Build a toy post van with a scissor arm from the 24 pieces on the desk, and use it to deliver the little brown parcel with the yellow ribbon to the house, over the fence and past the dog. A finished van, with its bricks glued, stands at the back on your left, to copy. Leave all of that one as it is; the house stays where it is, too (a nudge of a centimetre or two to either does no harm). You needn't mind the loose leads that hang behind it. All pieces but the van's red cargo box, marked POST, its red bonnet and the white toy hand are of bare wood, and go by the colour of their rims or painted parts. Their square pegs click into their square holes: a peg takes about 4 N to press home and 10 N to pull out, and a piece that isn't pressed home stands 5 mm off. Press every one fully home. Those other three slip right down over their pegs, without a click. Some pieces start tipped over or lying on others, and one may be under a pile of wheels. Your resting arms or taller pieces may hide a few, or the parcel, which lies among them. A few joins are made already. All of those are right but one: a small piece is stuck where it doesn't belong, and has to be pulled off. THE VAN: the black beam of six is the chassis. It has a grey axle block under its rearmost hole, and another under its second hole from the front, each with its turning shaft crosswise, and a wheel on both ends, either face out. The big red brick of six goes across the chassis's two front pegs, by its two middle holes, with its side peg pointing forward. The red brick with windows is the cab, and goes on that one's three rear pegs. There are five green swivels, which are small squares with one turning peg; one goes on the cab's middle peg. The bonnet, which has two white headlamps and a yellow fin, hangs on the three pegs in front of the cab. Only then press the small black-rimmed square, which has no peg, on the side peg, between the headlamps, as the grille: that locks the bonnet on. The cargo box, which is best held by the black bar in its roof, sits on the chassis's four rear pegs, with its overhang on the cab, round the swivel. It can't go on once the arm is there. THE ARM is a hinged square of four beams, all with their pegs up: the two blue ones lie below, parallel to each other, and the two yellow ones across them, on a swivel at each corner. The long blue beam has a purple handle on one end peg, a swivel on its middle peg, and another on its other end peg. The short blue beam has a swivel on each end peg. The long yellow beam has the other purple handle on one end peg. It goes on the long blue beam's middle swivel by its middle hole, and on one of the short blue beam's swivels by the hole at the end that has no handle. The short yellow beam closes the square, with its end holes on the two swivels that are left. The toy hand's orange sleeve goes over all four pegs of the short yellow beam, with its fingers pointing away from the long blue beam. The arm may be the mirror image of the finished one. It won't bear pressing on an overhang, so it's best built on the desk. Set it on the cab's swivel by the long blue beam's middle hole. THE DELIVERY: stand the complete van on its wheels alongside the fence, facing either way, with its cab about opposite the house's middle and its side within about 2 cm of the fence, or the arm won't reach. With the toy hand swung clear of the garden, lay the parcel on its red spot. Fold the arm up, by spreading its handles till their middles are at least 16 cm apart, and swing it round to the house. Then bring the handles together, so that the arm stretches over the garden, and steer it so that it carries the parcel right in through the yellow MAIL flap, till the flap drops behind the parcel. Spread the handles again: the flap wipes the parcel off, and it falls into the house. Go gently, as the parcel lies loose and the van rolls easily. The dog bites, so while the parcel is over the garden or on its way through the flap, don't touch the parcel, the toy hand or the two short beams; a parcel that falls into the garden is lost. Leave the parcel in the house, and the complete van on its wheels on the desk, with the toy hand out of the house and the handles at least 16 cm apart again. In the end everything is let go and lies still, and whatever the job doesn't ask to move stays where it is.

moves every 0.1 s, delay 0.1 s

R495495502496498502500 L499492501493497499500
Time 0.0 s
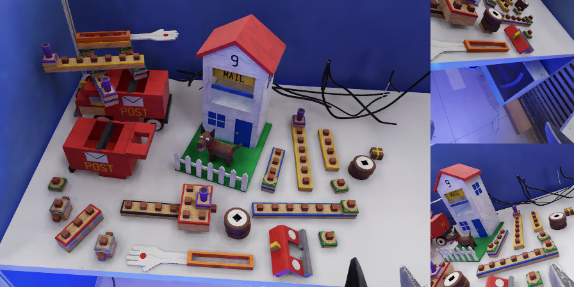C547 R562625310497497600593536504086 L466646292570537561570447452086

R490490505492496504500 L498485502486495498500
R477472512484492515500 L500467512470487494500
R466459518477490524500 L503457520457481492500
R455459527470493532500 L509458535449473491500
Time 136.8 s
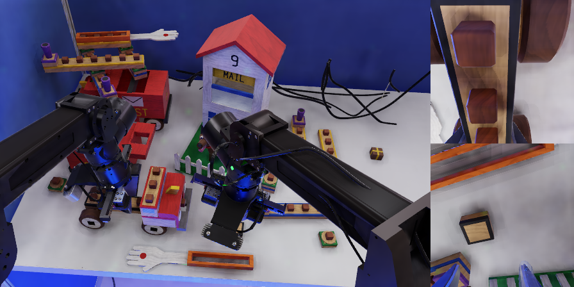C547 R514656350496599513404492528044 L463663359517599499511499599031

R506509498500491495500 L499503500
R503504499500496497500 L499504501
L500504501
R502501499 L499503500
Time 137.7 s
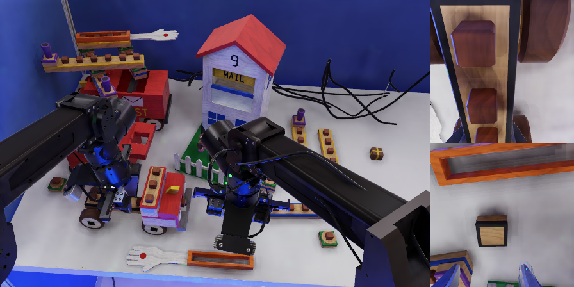C547 R516659350502599514401499516044 L463663359517599499511499599031

L499504500
L499504501
R500509500 L499504501
R500517501 L500503500
R500524504 L500503500
R500528506 L499504500
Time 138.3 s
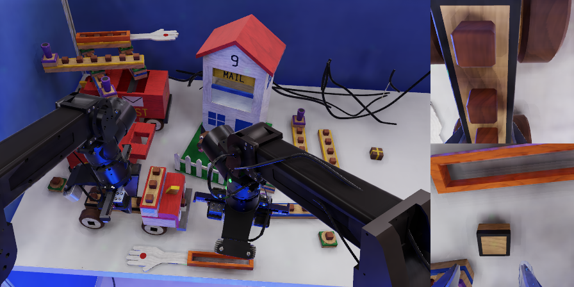C547 R516663349502599513401500516044 L463663359517599499511499599031

R500523506 L499504500
R500516506 L500503501
R500507504501500501460 L499503501
R500504503500500501460 L499504500
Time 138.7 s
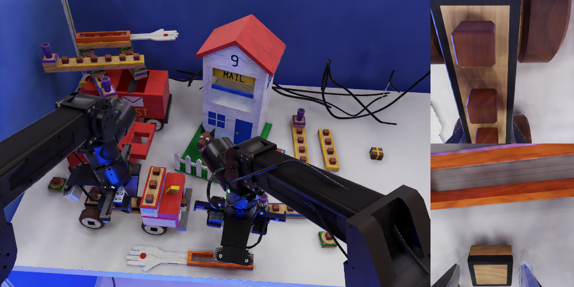C547 R516670351502599513401500516037 L463663359517599499511499599031

R500502502500500501470 L499504500
R500501501500500501471 L500503501
R499501501500500501471 L499504500
L499504500
L499503501
L499503501
L499504500
L499504500
L499503500
L499504501
L499504500
L499503500
R499492501 L499504501
R500484500 L499504500
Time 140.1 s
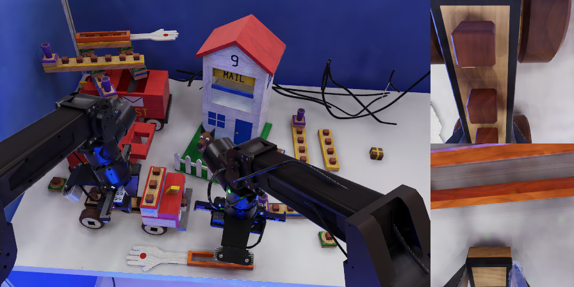C547 R516671351501599514401499516030 L463663359517599499511499599031

R500465492 L499503500
R501451483 L499503501
R500445473 L499504500
R500450465499501500490 L499504500
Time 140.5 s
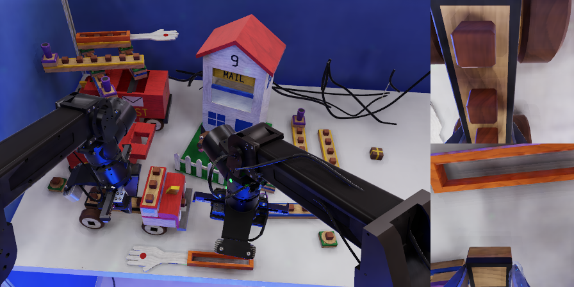C547 R515659348500599514401498515031 L463663359517599499511499599031

R493469474499513509490 L499503501
R484485485499523519490 L499503501
R472498502498535531490 L499504500
R465502514497541539490 L499504500
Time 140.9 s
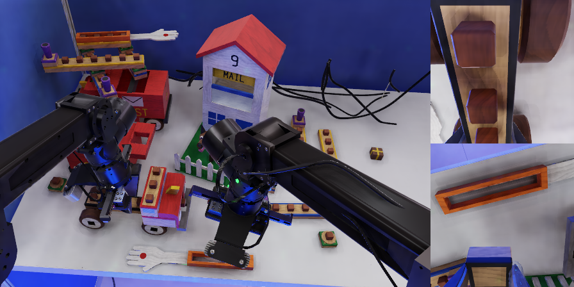C547 R511650340487598514407484532031 L463663359517599499511499599031

R464499522493542545490 L499504501
R465495524489540548490 L499504501
R471487521484536551490 L499503500
R476481518481531552490 L499503500
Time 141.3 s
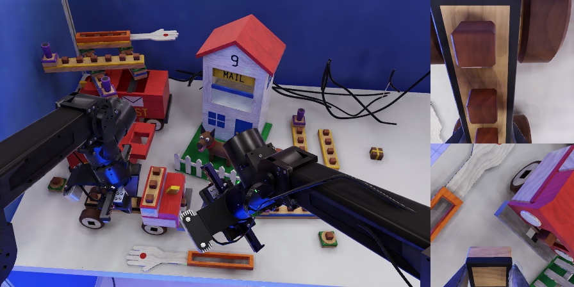C547 R500654346447582520453452574030 L463663359517599499511499599031

R485474508476523553490 L499504500
R493469501474517553490 L499504500
R504469490472508548490 L499503501
R511470484472500543490 L499503501
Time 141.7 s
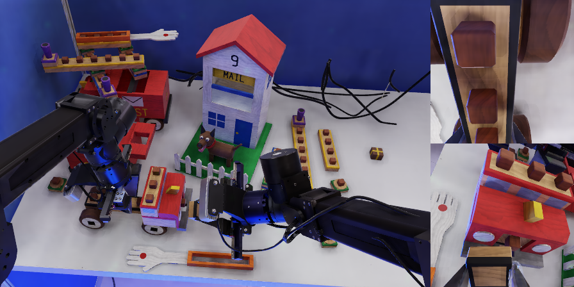C547 R497650348413544522507468594030 L463663359517599499511499599031

R511485492479495531490 L499504500
R509501504485494520490 L499504500
R503517519492496510490 L499504501
R499524529497498504490 L499503501
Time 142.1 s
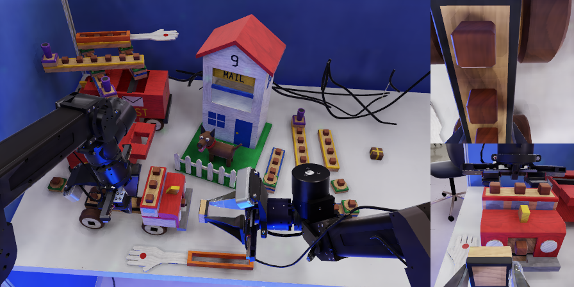C547 R502649347402515511511497599030 L463663359517599499511499599031

R493517523 L499503500
R490508513 L499504500
R491499506 L499504500
R495498503 L499504500
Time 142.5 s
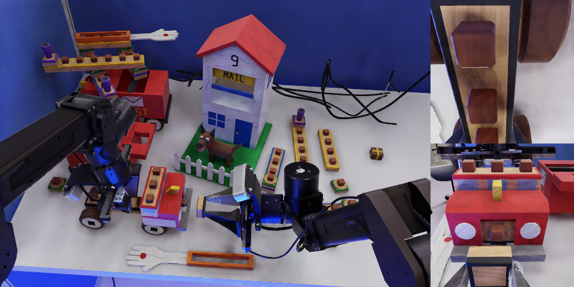C547 R500656354401513509509499600030 L463663359517599499511499599031

R499497503 L499503501
R499497503 L499503500
R499497503 L499504500
R499497503 L499504500
R499498502 L499503500
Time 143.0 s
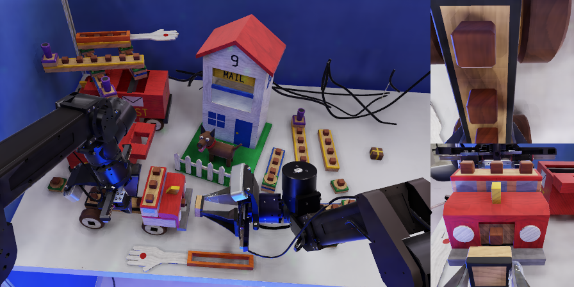C547 R499655354401513510510498600030 L463663359517599499511499599031

L499504501
L499504500
L499504500
R496499501 L499503501
R492499502 L499503501
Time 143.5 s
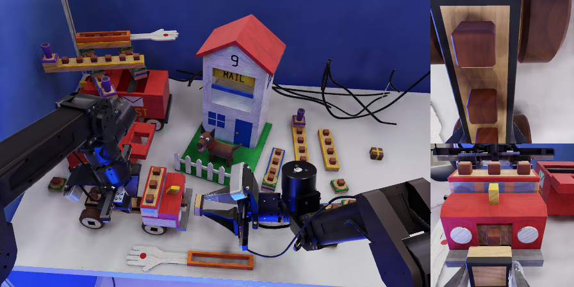C547 R499655355401513510510498599030 L463663359517599499511499599031

R491500502 L499504500
R492503501 L499504500
R494503501 L499503500
R494502501 L499504500
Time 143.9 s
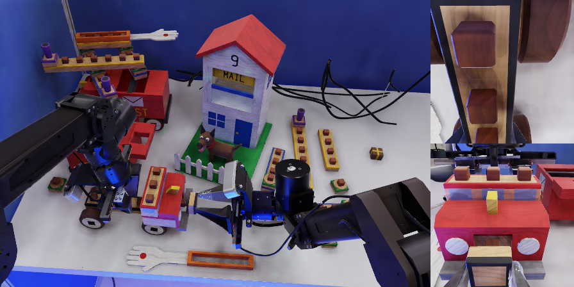C547 R496655355401513510510498599030 L463663359517599499511499599031

R496502501 L499503500
R499502500 L499503501
R500502500 L499504501
L499503500
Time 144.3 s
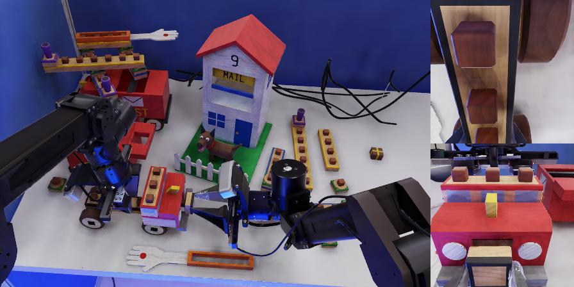C547 R494655356401513510510498599030 L463663359517599499511499599031

L499503500
L499504500
L499504500
L499503501
L499503500
L499504500
R499501500 L499504501
R498501500499499500490 L499504500
R496500500 L499503500
R495500500 L499503501
R494500500 L499503500
R494501500 L500503500
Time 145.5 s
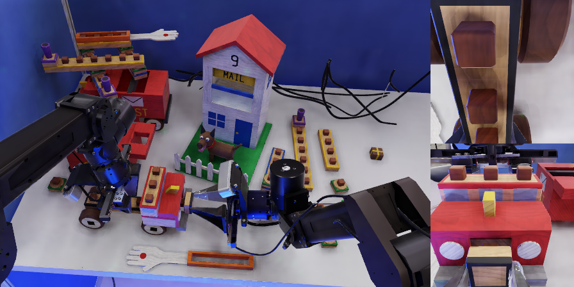C547 R494655356401513510510499600030 L462663359517599499510500599031

R495501499 L501504500
R496500499 L502504500
R497500499 L502503500
R497500499 L502503500
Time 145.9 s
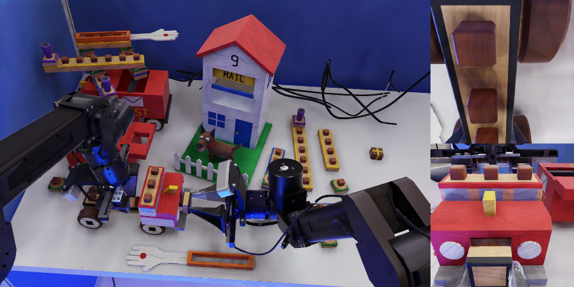C547 R493656356401513510509499600030 L462663359516599499510500599031

R497500499 L503503500
R497500499 L503503500
R498500499 L503503500
R498500499 L503503500
L504503500
L504503500
L504503500
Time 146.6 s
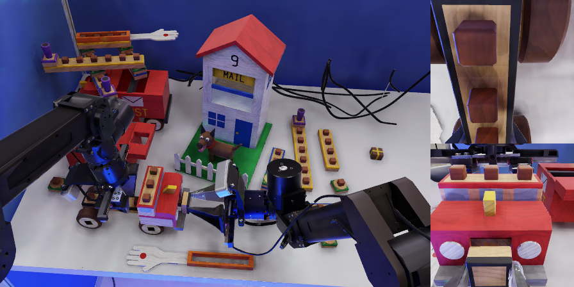C547 R492656356401513510510499600030 L461663359516599499510500599031

R498500499 L509502499500501498490
R496499498501499501490 L514501499499502496490
R495498498 L517501498499502494490
R494497497 L522500497499503492490
R495497497502498501490 L525499497499503490490
R495496497502497501490 L529498497499503488490
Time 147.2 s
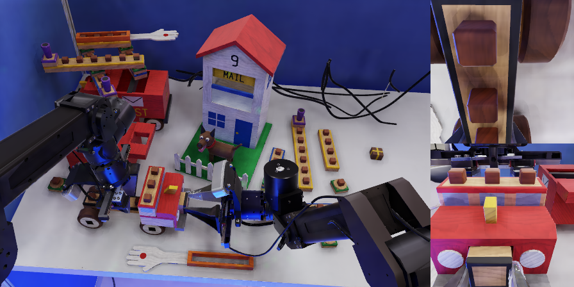C547 R491655356401513510510498599030 L462663359516599498511500599031

R494495496502497501490 L533497496499504486490
R494495495502497502490 L537496495499504484490
R492495495503496502490 L542495495499504482490
R491493494503496502490 L546494494498505480490
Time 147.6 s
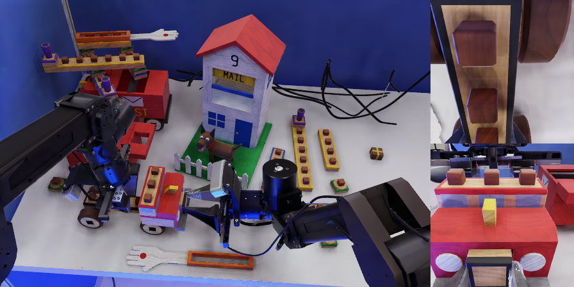C547 R490655356401513510510499599030 L462663359516599499511500599031

R491493494503496502490 L546494494498505480490
R492494494503496502490 L546494494498505480490
R492494494503496502490 L546494494498505480490
R492494494503496502490 L546494494498505480490
R492494494503496502490 L546494494498505480490
R492493494503496502490 L546494494498505480490
R492493494503496502490 L546494494498505480490
R492494494503496502490 L546494494498505480490
R491493493503496502490 L550493493498506479490
R490492492504496502490 L554492493498506477490
R489491492504495502490 L558490492497507475490
R488491492504495502490 L561489491497507473490
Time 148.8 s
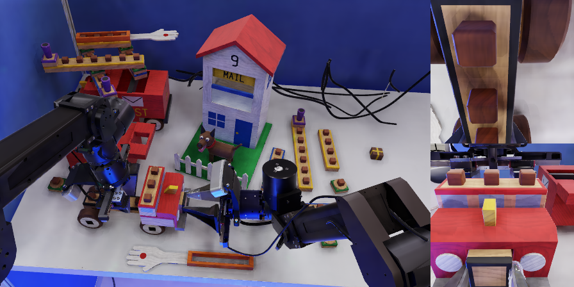C547 R490655356401512510510499599030 L462663360516599499510500599031

R488491491504495502490 L561489491497507473490
R488491491504495502490 L561489491498507473490
R488491491504495502490 L561489491498507473490
R488491491504495502490 L561489491498507473490
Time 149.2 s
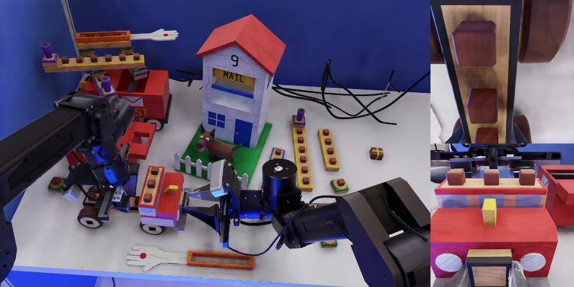C547 R490655356401512510510499599030 L462663360517599499510500599031

R488491491504495502490 L561489491497507474490
R488491491504495502490 L561489491497507474490
R488491492504495502490 L561489491497507474490
R488491491504495502490 L561489491497507474490
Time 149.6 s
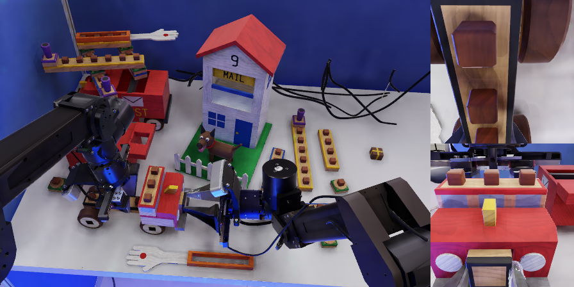C547 R490655356401512510510499599030 L462663360517599499510500599031

R488491491504495502490 L561489491497507474490
R490493492503496502490 L553491492498506477490
R492494494503496502490 L545493493498505481490
R494495495503497501490 L538495494498504484490
R496496495502497501490 L530497495499504488490
R498498497501498501490 L523499497499503492490
R500499498 L515501498499502495490
R501500499500499500490 L508502498500501498490
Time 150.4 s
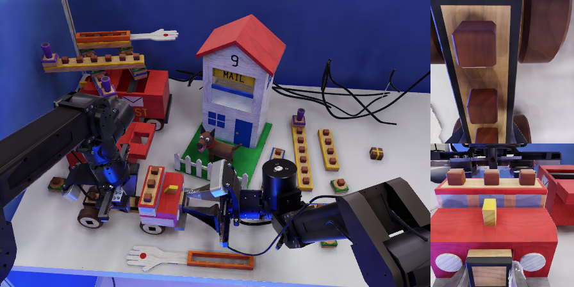C547 R490655356401512510510499599030 L462663360517599499510500599031

R503501499 L500504499500500502490
R503502500 L501504500
R503501499 L501504499
R503501499 L502503499
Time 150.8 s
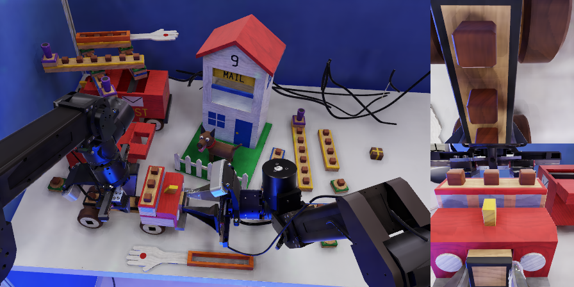C547 R490655356401512510510499600030 L462663360517599499510500599031

R503501499 L502503499
R503501499 L502503499
R502501499 L503503499
R502501499 L502504499
R502501499 L502503499
R502501499 L502503499
L502504499
L501504499
L501503499
L501503499
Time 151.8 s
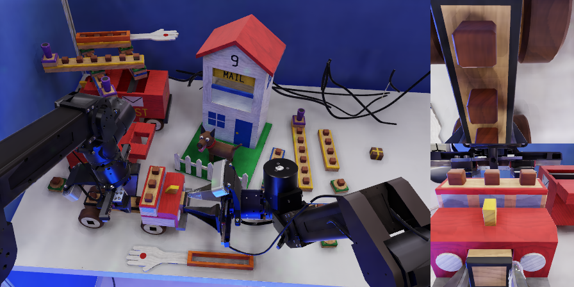C547 R491655356401512509509499600030 L462663360517599499510499599031

L501503499
R500500500500501500515 L501499499
R500500500500501500515 L500495499
R508500499500501500513 L500495499499501501514
R516496501 L499496499500500501514
R528490504499506498500 L498489498500500501513
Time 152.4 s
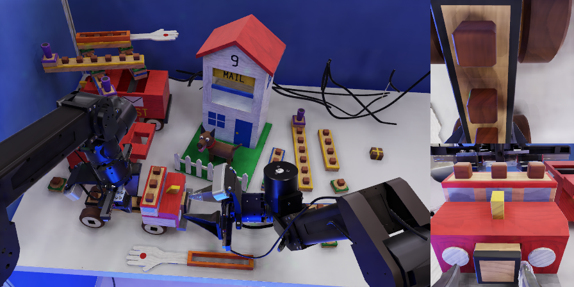C547 R492657354401513508508501600044 L463663360516599498511500599037

R536483507498511497500 L497482497
R547479510492527492500 L495470497
R555479512486541487500 L493464496
R564484507484549485500 L493454491
